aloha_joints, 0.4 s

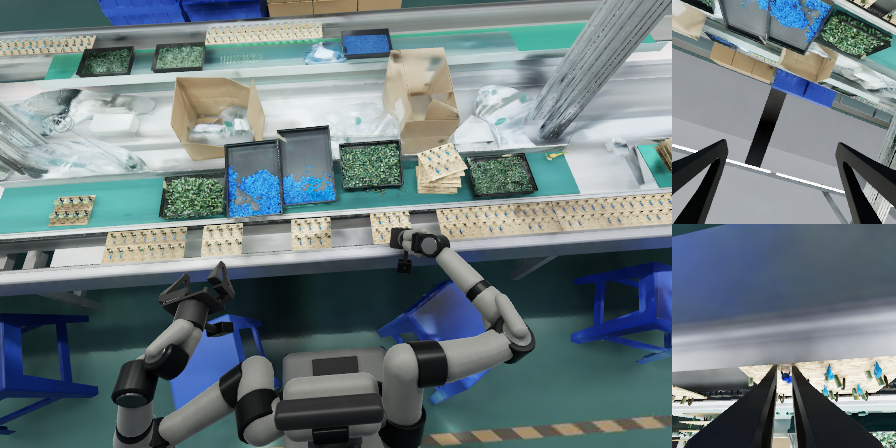R joints -42 71 -43 -113 -66 -37 -49, 486 -269 1, 46 -8 -88, 17 99 0, 12. L joints 33 75 126 -134 22 -47 -84, 279 256 376, 92 1 -39, -14 94 -32, 89. Camera 38 -25 1090, 43 -2 -90, -7 -100 -2
[0.580, 1.318, 2.199, -2.334, 0.376, -0.815, -1.464, 0.99, -0.732, 1.233, -0.757, -1.979, -1.145, -0.639, -0.858, 0.13]

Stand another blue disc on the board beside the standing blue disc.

[0.580, 1.318, 2.199, -2.334, 0.376, -0.815, -1.464, 0.99, -0.778, 1.238, -0.749, -1.966, -1.038, -0.666, -0.907, 0.15]
